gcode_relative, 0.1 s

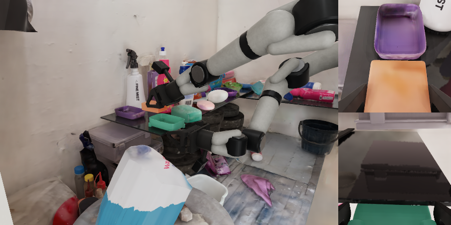R 477 266 283, 100 -3 0, 3 100 0, 71. L 584 254 357, 85 -1 -53, -1 -100 0, 51. Camera 62 841 574, 58 -75 -31, -79 -61 0

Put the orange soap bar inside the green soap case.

T1 G91 G1 X0.0 Y0.0 Z0.0 A0.0 B0.0 C0.0 S65.2
T2 G91 G1 X-12.0 Y0.5 Z0.1 A0.2 B-0.3 C-0.7 S44.8
